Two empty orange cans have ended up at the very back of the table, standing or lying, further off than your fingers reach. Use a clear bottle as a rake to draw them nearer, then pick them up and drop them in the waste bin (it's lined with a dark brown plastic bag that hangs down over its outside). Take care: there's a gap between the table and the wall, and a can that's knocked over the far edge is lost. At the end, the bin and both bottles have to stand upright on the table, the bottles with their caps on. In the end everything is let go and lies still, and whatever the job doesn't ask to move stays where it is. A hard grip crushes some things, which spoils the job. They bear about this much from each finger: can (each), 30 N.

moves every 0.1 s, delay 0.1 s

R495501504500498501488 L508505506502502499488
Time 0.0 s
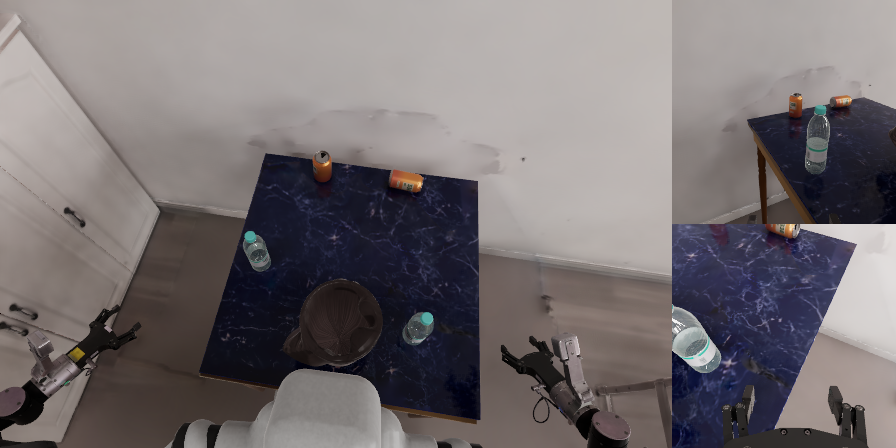C562 R618747300476560576596500529071e598737186 L378745312554526580583497444071e393722200

R490503508500495502488 L517510511503504497488
R483505513499492502491e517486504 L532517524505508494491
R479505516498490502500e522482506 L543522534507511493500e482503525
R473509518496487502500 L547522541506512494500e476499535
R468508521497485503500 L547523542503513496500
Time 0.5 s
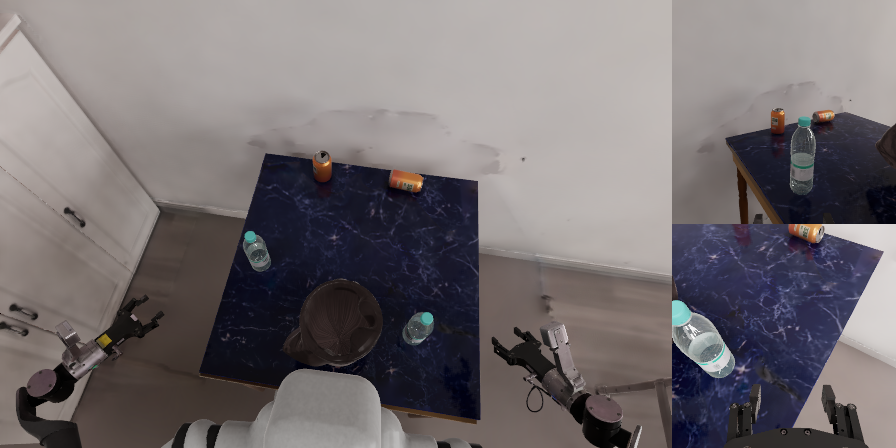C562 R611748306465560572591504541059e604733189 L392752323565515574576496435059e389724208

R463504520497484500500 L545515547502513498500
R461501517496483498500e532476527 L542510551501512501500
R458498512495482495500e532470529 L540503553498511505500
R460500507494482493500 L538498553496510508500
R459496503494482491500 L537490550493509513500
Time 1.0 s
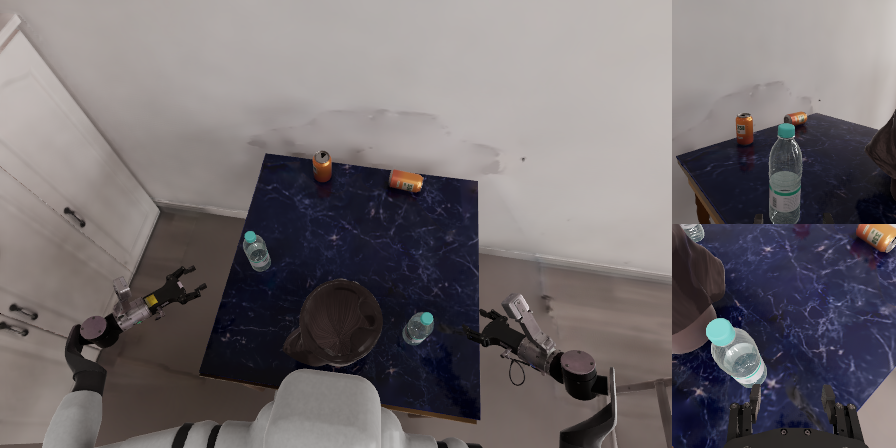C562 R592749315448566555576506565059e619724201 L415758346579515560561496421059e379721233

R475496501496489494500 L522490531494505511500e492471535
R474494501497489493500 L517485525495504511500e500502521
R483496500498493496500 L516491521494503510500
R481493497498492494500 L526473529493503514500
R481492494497492491500e509479520 L532471530487504522500
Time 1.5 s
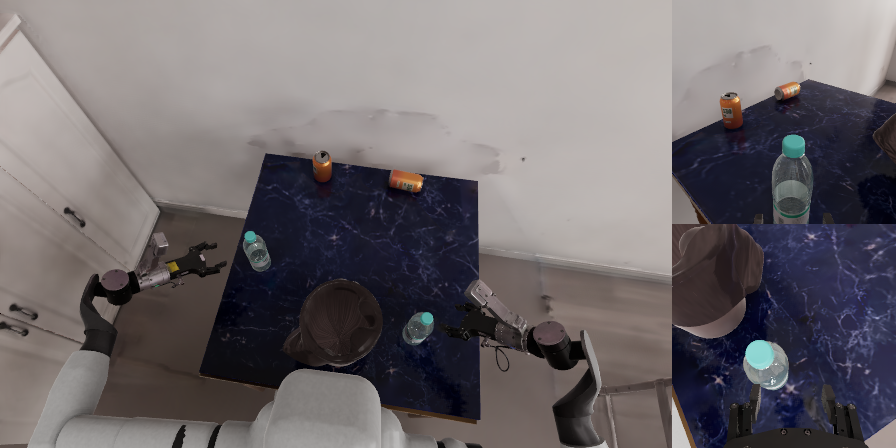C562 R579747315447575539563504578059e627715214 L426757360577542549555497417059e378716250

R479491494498491491500e509477522 L534462525489504522500
R483494494497493492500 L532463519490502521500
R488496495498495494500 L524469512494502513500
R490496496499495495500 L516481506497501508500
R495498498500498498500 L506493503499500504500
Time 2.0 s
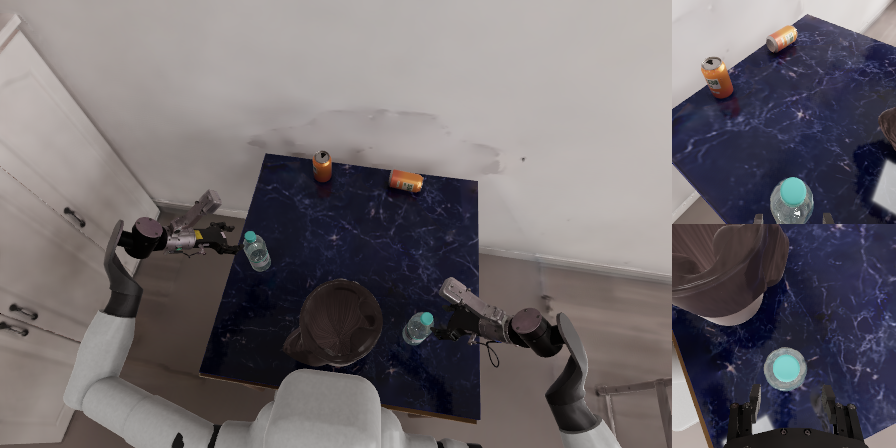C562 R571744313453583530554500584059e631708222 L438745368558573536553500415059e383720270

R498499500 L504497501e499493502
Le499495500
hold
hold
hold
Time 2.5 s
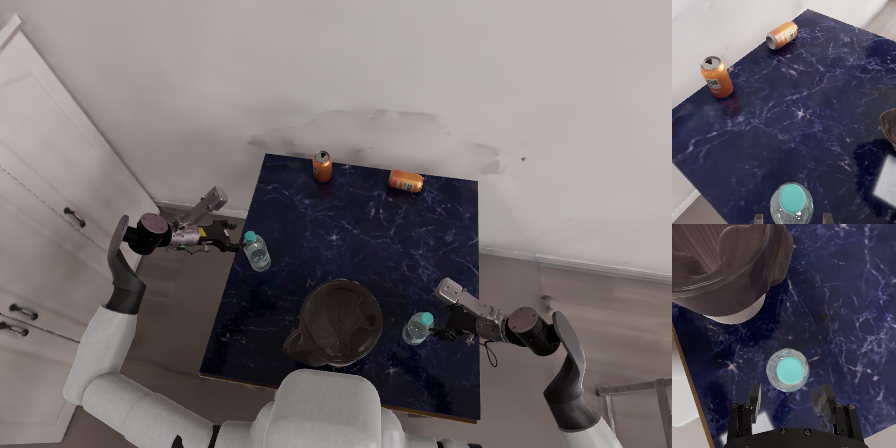C562 R570743313453584529553500585059e631707223 L440744368557574536552501415059e384718272

hold
hold
R496509502 L506508503
R491517504 L512516506
R487523504 L517522507
R486525504 L517523508
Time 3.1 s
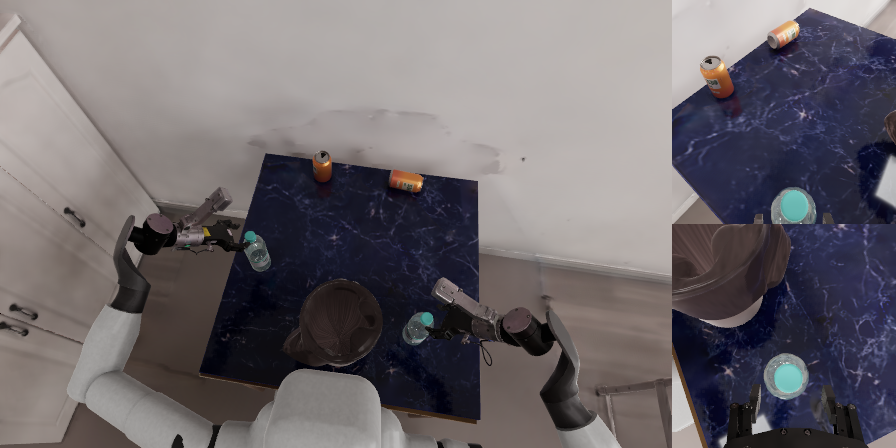C562 R568747314453583530553499585059e631707224 L442748370557574536553501415059e385720273

R488522503 L514519507
R490518502 L512516506e504502507
R495510501 L507509504e501498504
R498504499 L502503501
hold
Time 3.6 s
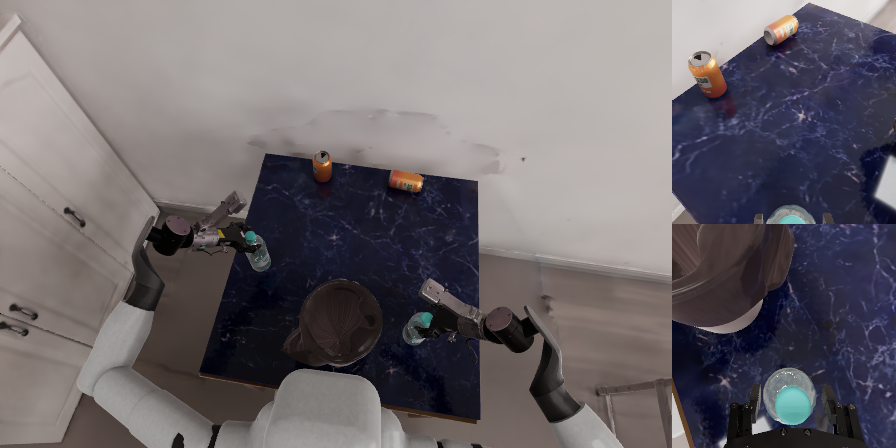C562 R564755316453583530553500585059e632705227 L448755373557574535552500415059e387722276

hold
hold
R500501499499500499460 L500499500500500500460
R500501499499500500460 L500499500500500500460
R500500500500500500460 L500499500500500500460
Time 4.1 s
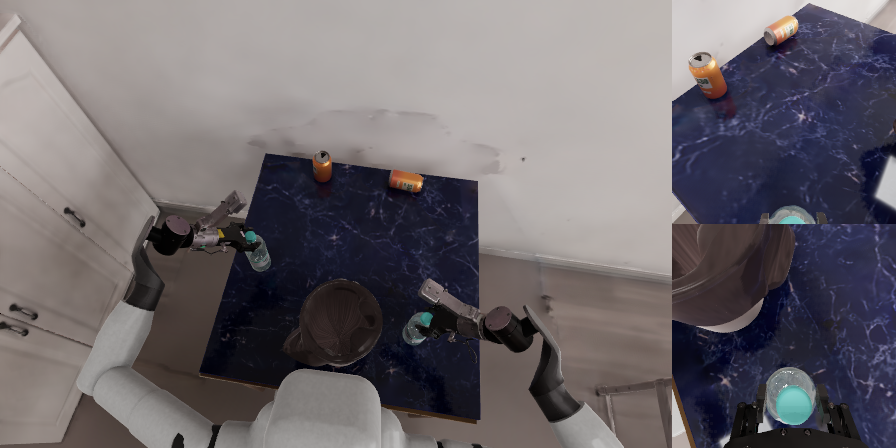C562 R564755316453584529553500585039e632705227 L448755373557574536552501415039e387722276

R500500500500500500470 L500500500500500500470
R501500500500500500470 L500500500500500500470
R501500500500500500470 L500500500500500500470
R503493502501501501490 L498494501500499499490
R506487503503502503490 L497488501501498497490
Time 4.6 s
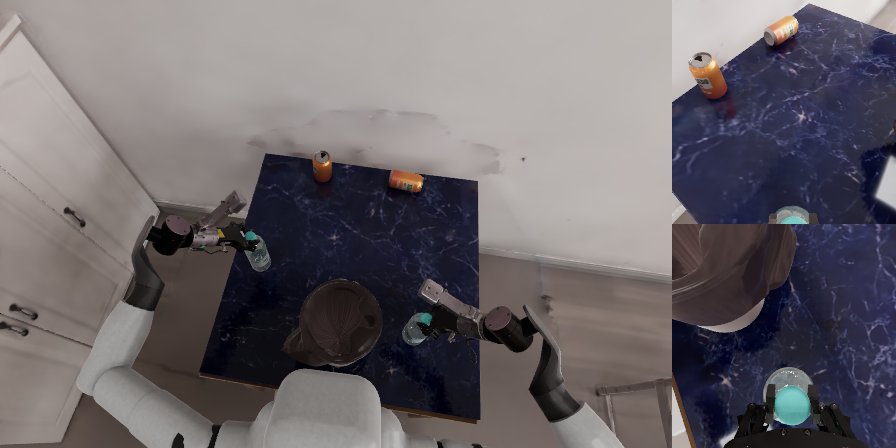C562 R564755316453583529553500585031e632706226 L448755373557574536553500415031e387722275

R517484509510508510490 L492486506504494492490
R527486514516512516490 L487489510507490488490
R532488518518516520490 L484496514507486485490
R533489520518517521490 L483499516506485483490
R530488526519518521490 L484504520505483482490
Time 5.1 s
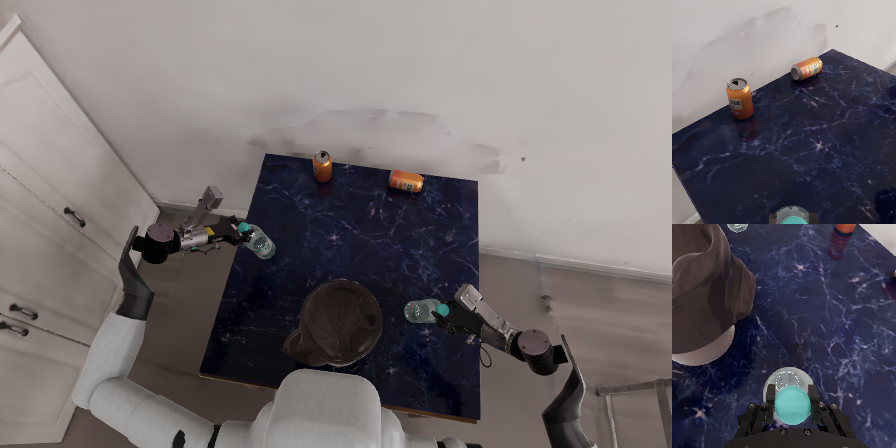C562 R574748322444561556567494574031e625716209 L444748378564558551565495424031e385726269

R527488530519519521490 L484506524504482482490
R519489538519519521490 L488510525503482481490
R514489546518520520490 L489510528502481481490
R503490555516519517490 L492512529500481481490
R495490562514518514490 L494511530500481481490
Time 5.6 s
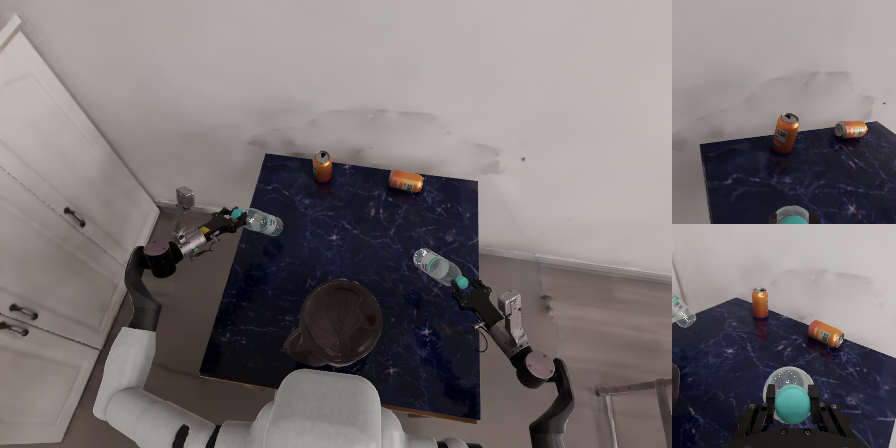C562 R587741342457516589590500544031e618730205 L437751392557534574582474449031e391739265

R486491566510514510490 L496512531499481481490
R481491567507512506490 L497513532498481481490
R478490567504510502490 L499511532498481481490
R476490567502509501490 L500509532498481480490e544526519
R476490568499508499490 L502509532497481480490e546521522
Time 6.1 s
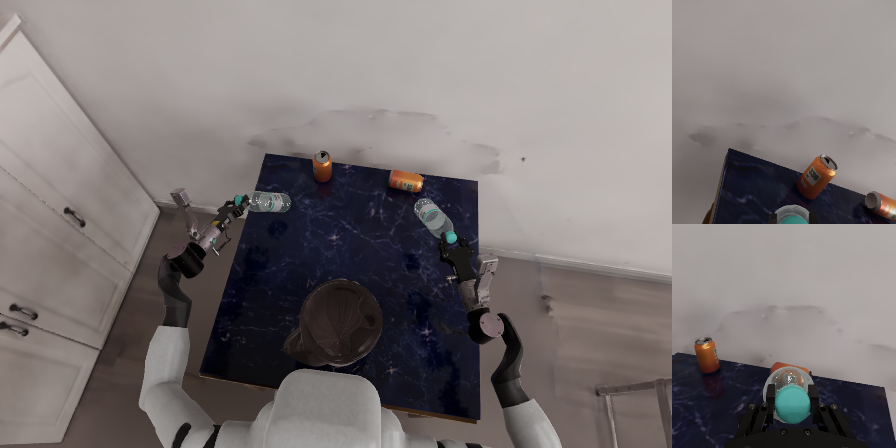C562 R583741375481502598598506518031e618742234 L435757408537522590581446480031e407754271

R475491568497507498490 L503509532496481480490
R476491568495507496490 L504507531496482481490
R477495568493506495490 L504506530495482481490
R478495568491505494490 L505505529495482481490
R480497568488505492490 L506504528495483481490
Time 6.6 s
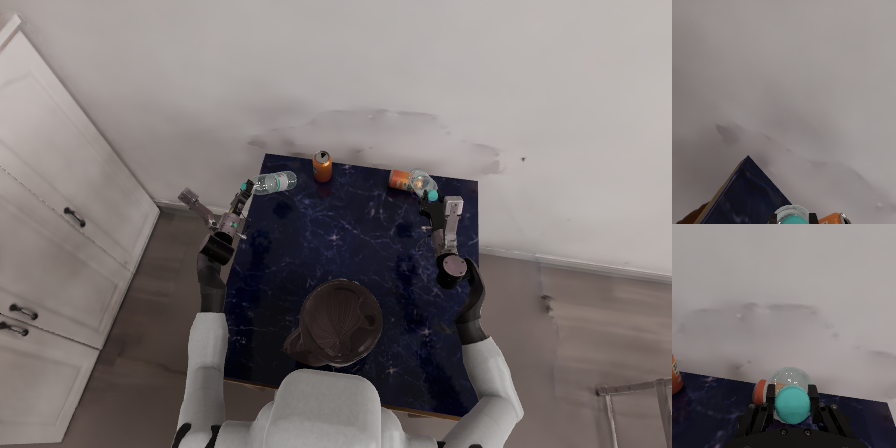C562 R574743409495515599600500505031e601750269 L436763424512524596561421512031e429759281

R482496563488504492490 L507503523496486484490
R484495559489504492490 L506502520496487486490
R489496542492502494490 L505501514497491490490
R492495526494501496490 L505499510498494493490
R499497512497501498490 L501500505499497496490
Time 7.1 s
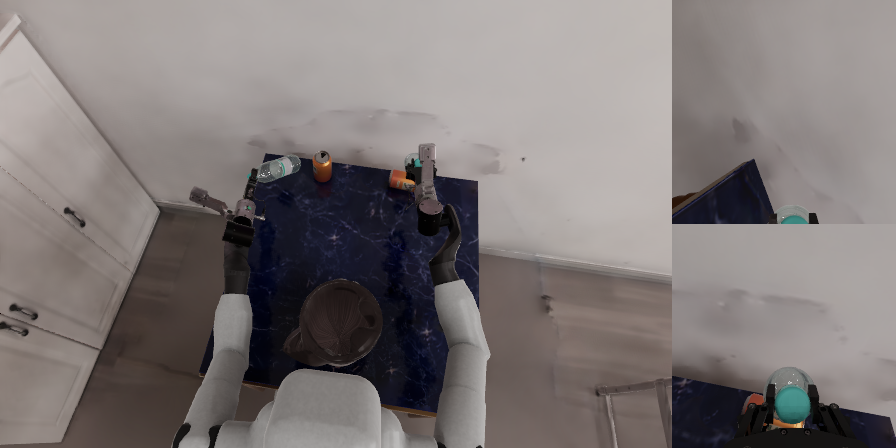C562 R569744435504535594599489499031e583735296 L438765433496531595536412530031e442754291

R498496504 L501500502
R499498501
hold
R499498501
R498498500
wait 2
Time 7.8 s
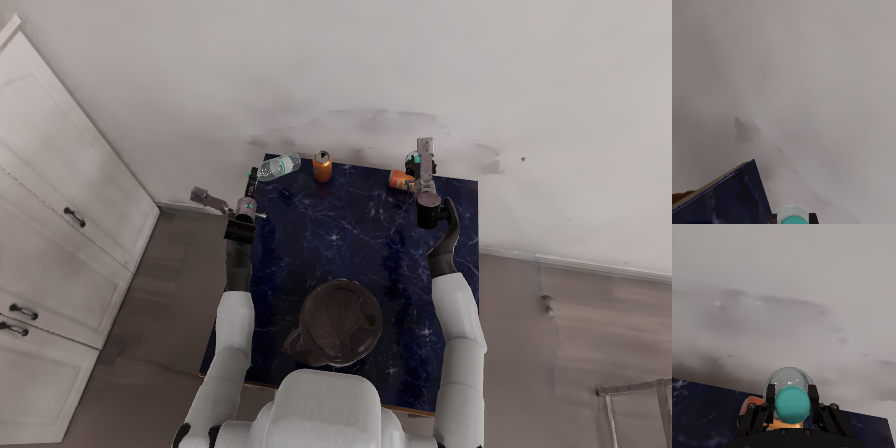C562 R569744437505536593599488499031e580731299 L439765434496531595534411531031e444753293

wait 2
R499508506 L509505508
R498515512 L517511516
R498523516 L528517524500499501490
R498525518 L533520529
R497519507 L533516520
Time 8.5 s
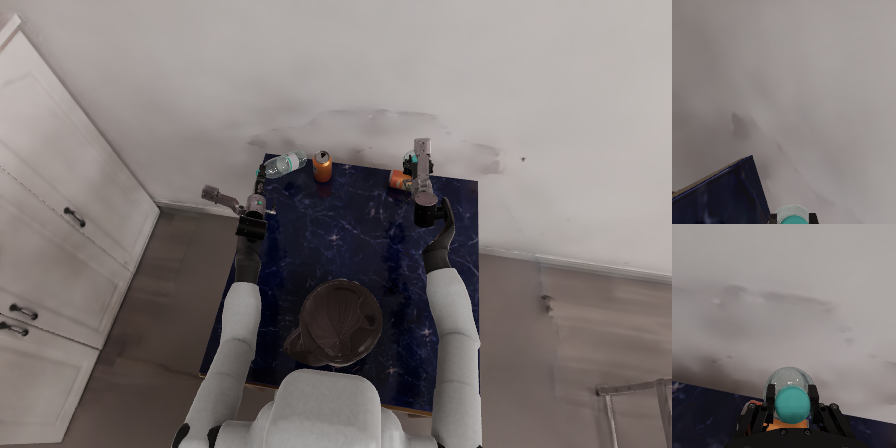C562 R568750442505536593599488499031e577730301 L446770441494530595533411531031e447747298

R497511495499499499490 L527509509
R497504485 L520504506498506499490
R500503479 L518501506497511497490
R498501473500499500490 L515497503497512497490
R497502469 L518499500496512497490
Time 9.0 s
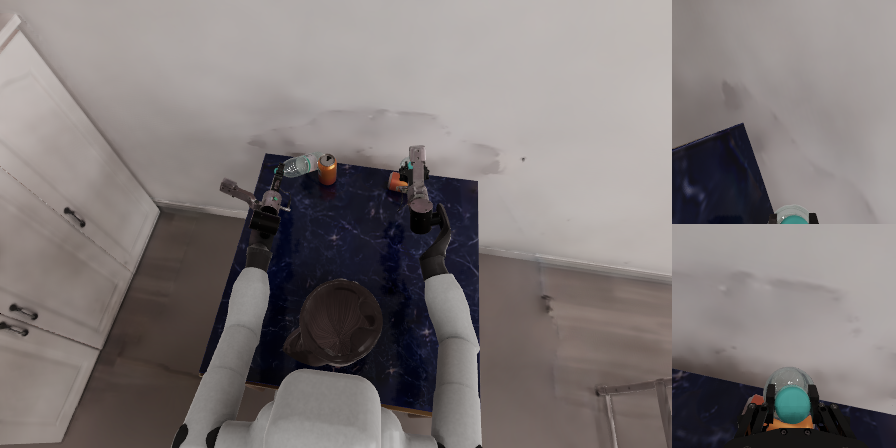C562 R565754438504536593599487501031e578734298 L459774445505534594534411530031e451737305

R497502468500499499490 L520500497496513497490
R496502467 L521499496496514498490
R496501468500498499490 L520499494496513498490
R497502468 L520498493496513498490
R498502467500498499490 L519500490496513499490
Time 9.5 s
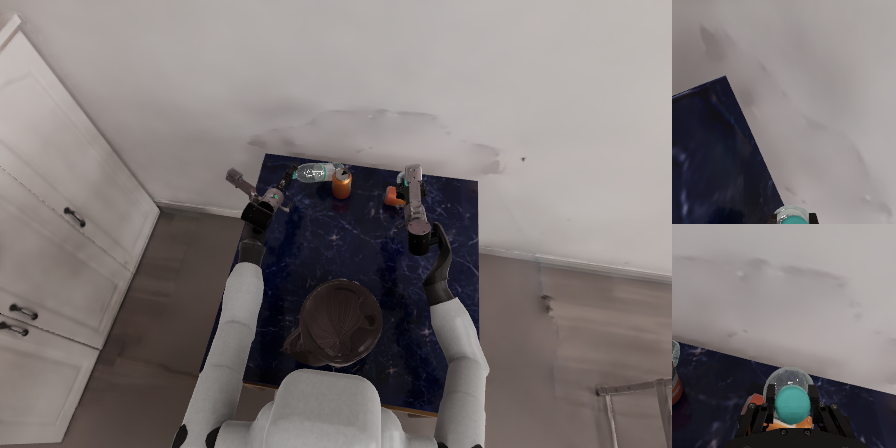C562 R562754422503536593599485503031e585746287 L471774442530540587537411528031e448734307

R497502467 L518499488496512499490
R497502468499499499490 L518500486496512499490
R496501468499498499490 L517500486496513499490e491494502
R496500468500498499490 L514501482496510500490e490508495
R497501467500498498490 L509500479497508502490
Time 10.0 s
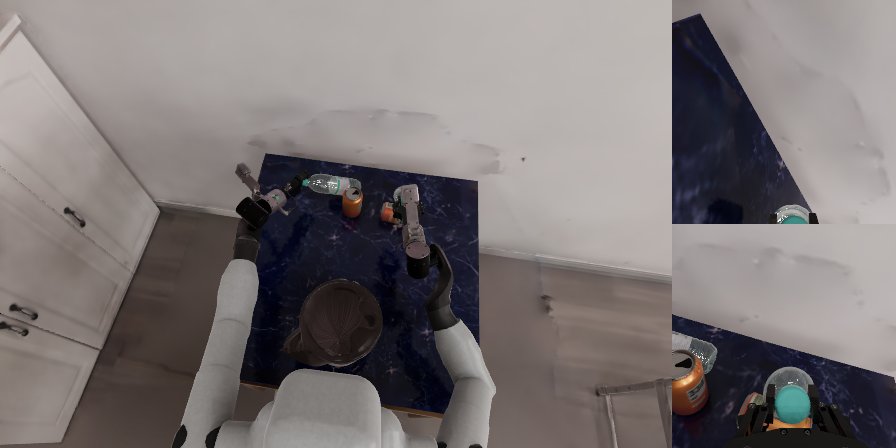C562 R558754406500537593598483507031e590753276 L481773435550545574540412526031e446733307

R497502472 L509504476498505501490
R499502479 L505504478
R500501489 L502502486
R502501496 L501502494
R503500500
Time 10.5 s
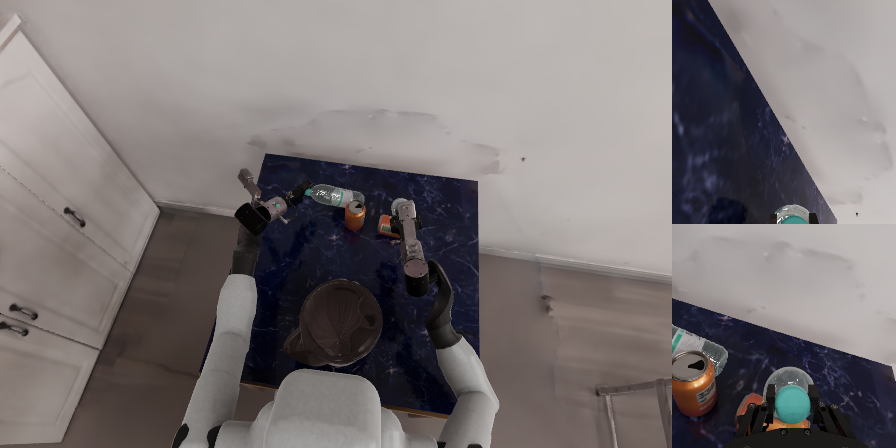C562 R556754396499537593598482508031e592757269 L484774426553547570542413526031e444744301

R502500500
hold
R502500500
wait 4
R501490505500499499490 L493495501502502503490
R502481510 L485491503505503506490
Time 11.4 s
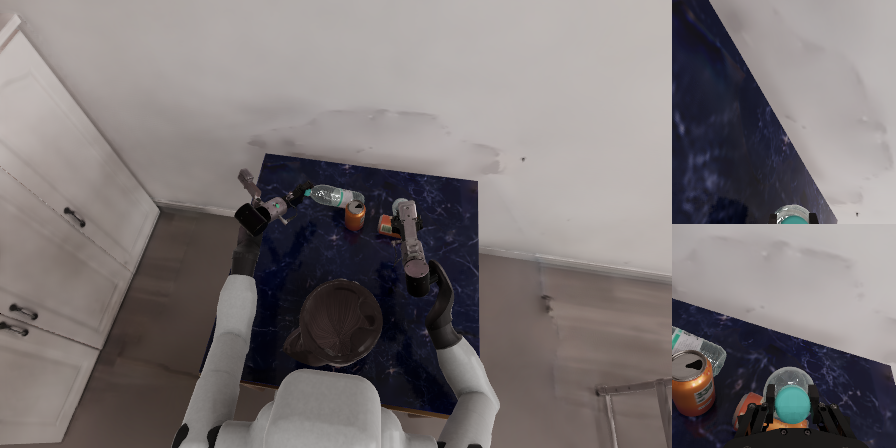C562 R556754396499537593598481508031e593756269 L484774426554547570543413526031e443744300

R506468505501493496490 L470479501510506512490
R507463497501488493490 L462471497513510517490
R515455480500481489490 L457465488515513520490
R515453465498475487490 L460464480515514521490
R520462452496476486490 L465465471514516521490
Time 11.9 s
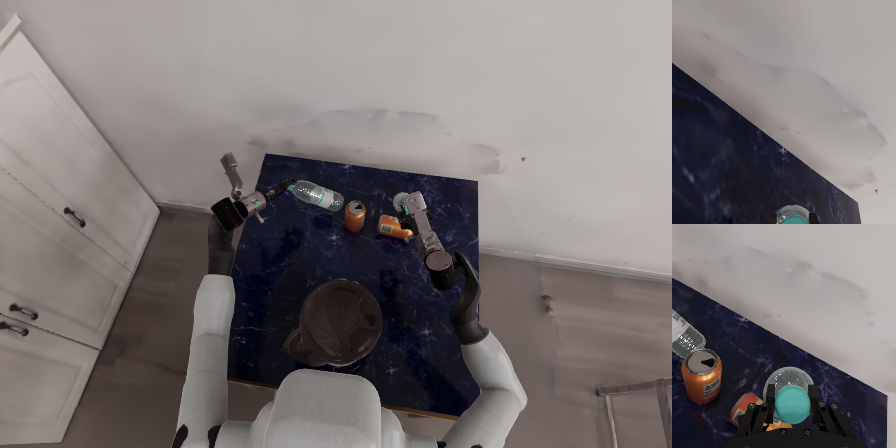C562 R558738391481541589591472532031e607744269 L468761423555545571565424499031e429742298

R518476444493478487490 L469468464513517522490
R516491440491481490490e543445459 L474472458511518522490
R516498439490484492490e534448455 L478476453510519522490e443475472
R513509438488486493490 L483482451509519522490e445468470
R510515438486488494490 L483487450508520523490
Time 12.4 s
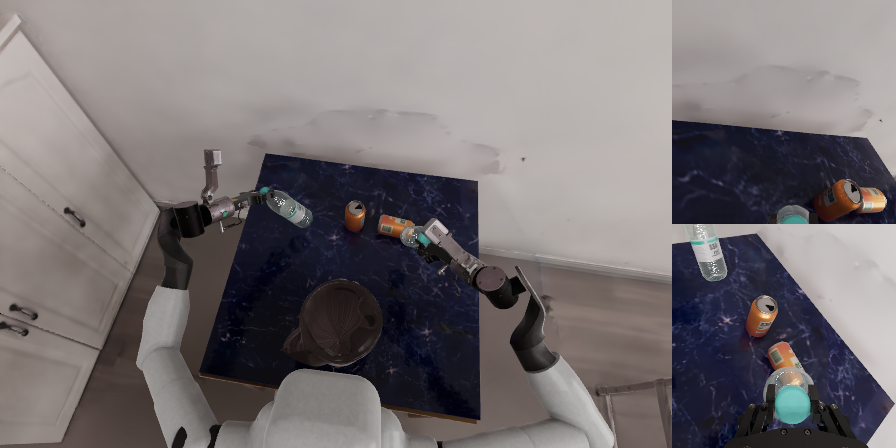C562 R563732361457559569566469568031e629716251 L455745403560550562579455459031e404735288

R509521439485490494490 L488494451506521522490
R508524441484490495490 L489499453505520521490
R506529442483491495490 L492508458503520520490
R505532443482493496490 L492513463503519520490
R503529452485495497490e494464484 L494516473502515516490
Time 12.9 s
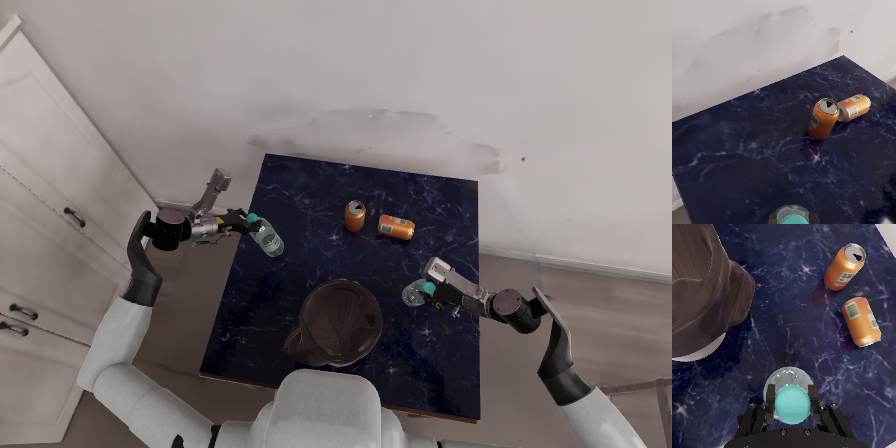C562 R564743330451577540550487586031e632694233 L450745380560566546568489428031e387720277

R503525463488496497490e495474491 L496516480500512512490
R502521477492497498490 L498516489500508508490
R501517489496499499490 L498514495500504504490
R501515496 L498514498
R500514498 L498514499
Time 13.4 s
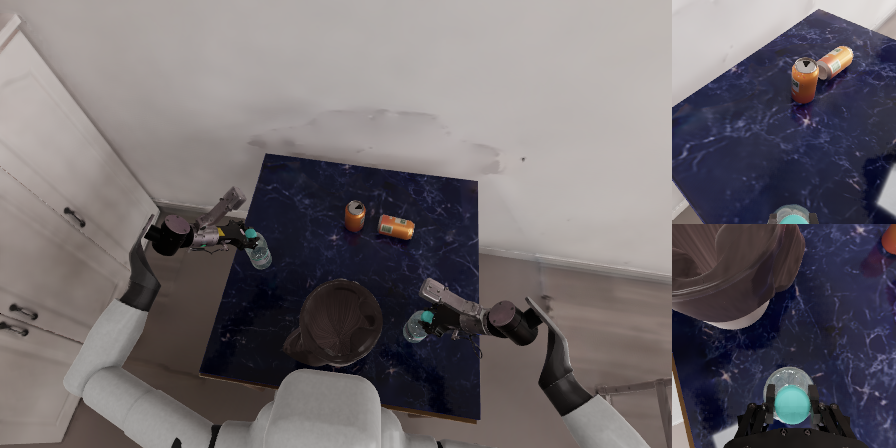C562 R564753316451584526546499589031e631684229 L448752373556574538557500418031e385716275

R499508499 L498509500
R499503499 L499504499
R499502499
R499502499
R499502498
R500502498
R500502499
R500502499
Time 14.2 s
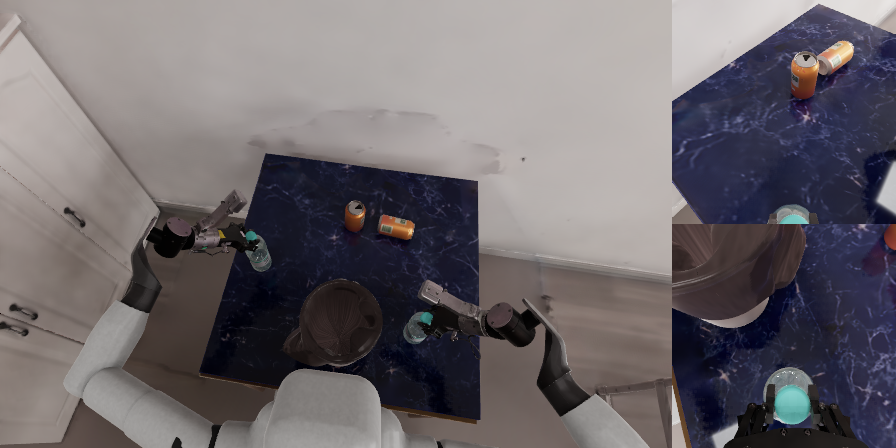C562 R564755316452584526546499589031e631685229 L448755373555574538557500418031e385716274

R500502499
R500502499499500500540 L500500500500500500540
R500502499499500500540 L500500500500500500540
R496490502501500503536 L504491503501501500535
R493477506502500505516 L508482506502501499516
R493466521506499507500 L523474513503502498500
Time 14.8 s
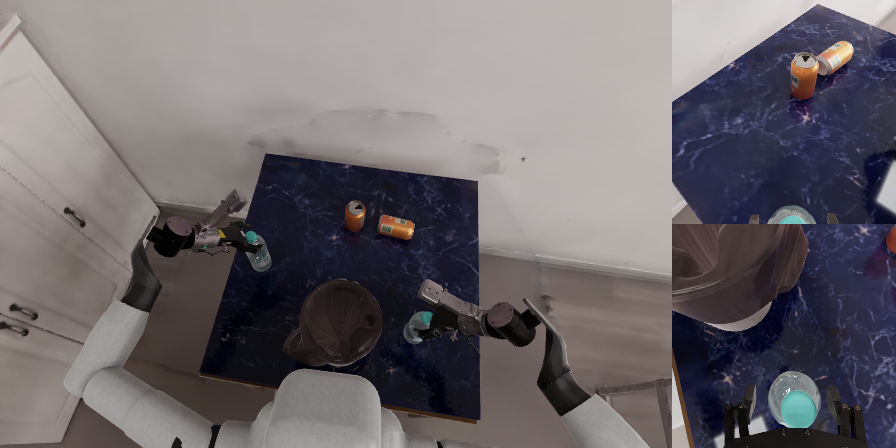C562 R563753316449582526545500589069e631687230 L449753373555574538556500417068e385717276

R492460535509499509500 L534472518504502497500
R496477550511499507500 L545480521504501497500
R502497560511498504500 L548490522503499498500
R502515561509498503500 L554501521502499498500
R502522561508498501500 L554508521502498498500
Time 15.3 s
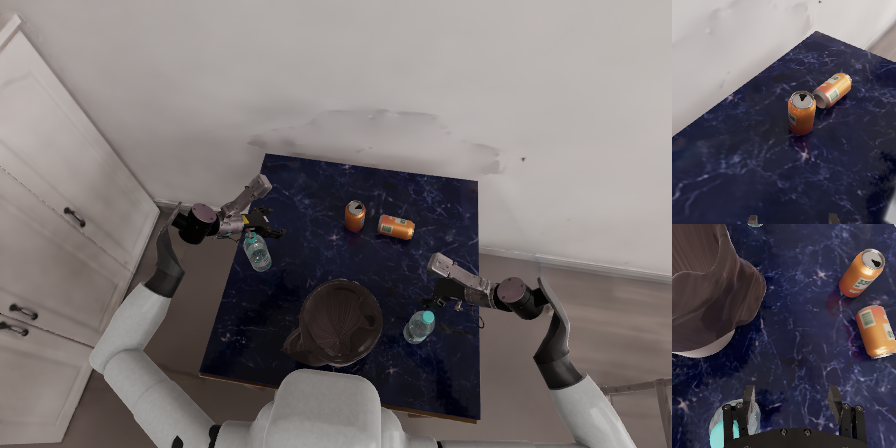C562 R564745338443574536543489590071e632708242 L468746382558570542556503418070e394720287

R504531557507497497500 L553517519500497498500
R505535556507497495500 L552521518500496498500
R504538553507497493500 L550524519499495498500
R504540553507497491500 L549527519498495499500
R502541553507497489500 L547528520498494499500
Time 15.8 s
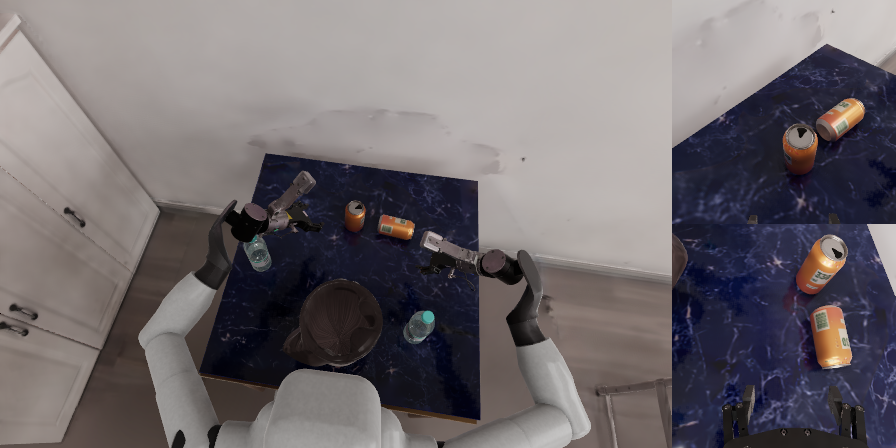C562 R569763367449574544536472589071e623727262 L493755392555569547563503422070e412730298

R500542552507498488500 L546528520498493500500
R496538548506497487500 L540527519498493500500
R494535543506497486500 L536524518498493500500
R493522531505498490500 L524517514498494500500
R493513518503499494500e482506514 L517510509498496499500
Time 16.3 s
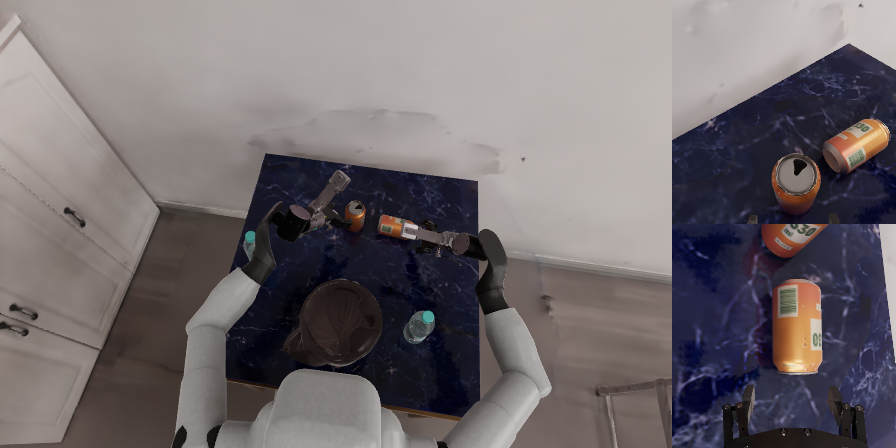C562 R571783390466579550523455586071e611732278 L512769401548571552572501431070e433736304

R497505510501500497500e490505507 L507503506
R496501503 L503499503
L500497502e497496502
L500497501
L499499501
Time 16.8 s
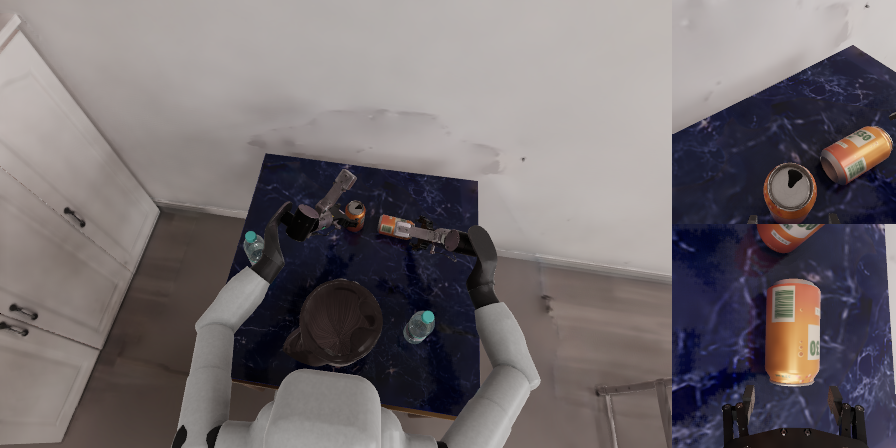C562 R570785394469580551521453586071e607733282 L515771402548571552574499433070e438736305

hold
hold
hold
hold
hold
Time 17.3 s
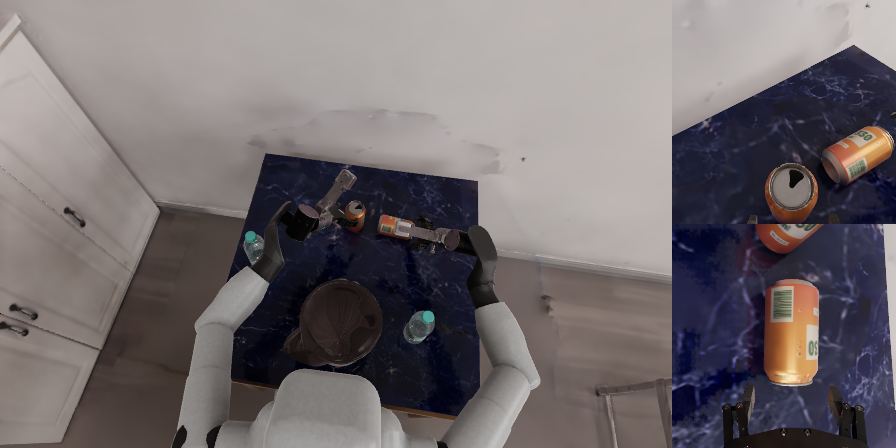C562 R570785394469580551521453586071e606733282 L515771402547571552574500433070e438736305

hold
R496507504 L504506506
R493514508 L508512511
R490518510 L512515512
R491519510500501500500 L512515512
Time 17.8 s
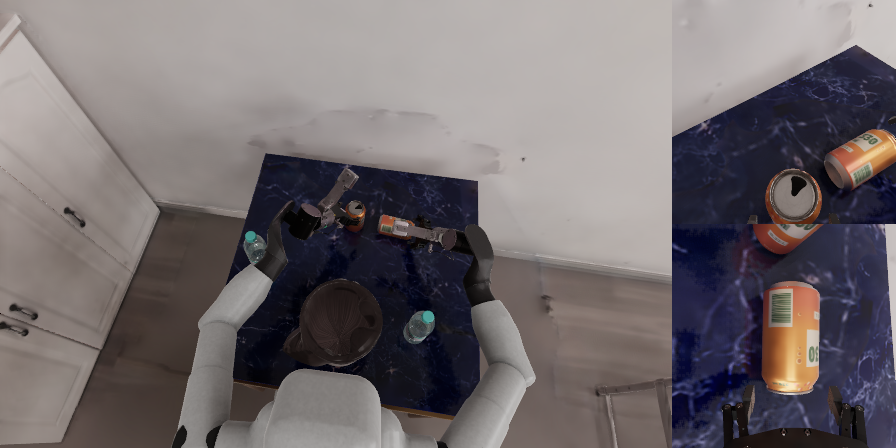C562 R568788396469580551521453586071e604734284 L517774405547571553574500433070e441734306

R492518510 L511515511
R492518509 L510515510
R494514508 L508513509
R495511506 L507510507
R498506503 L504505504
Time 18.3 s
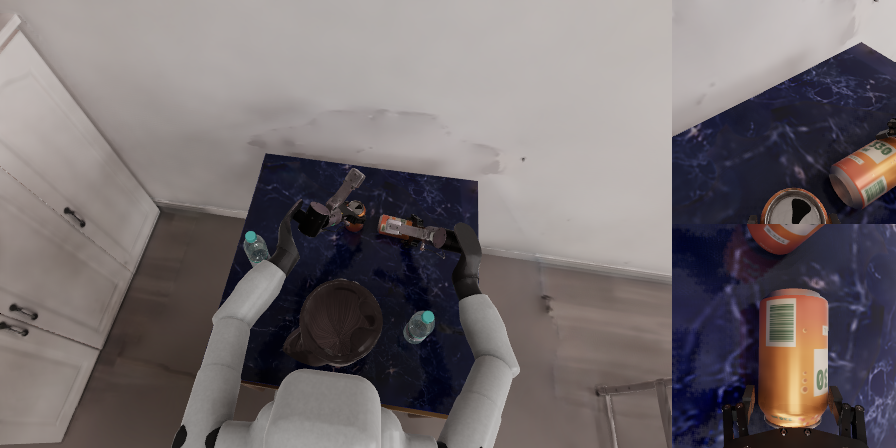C562 R565796401469580552522453585071e597735288 L522781411547571553574500433070e450731308

R499503501 L502502501
hold
hold
hold
R499500500500500500494 L501500499500501500494
R500500500500500500494 L501500500500500500494
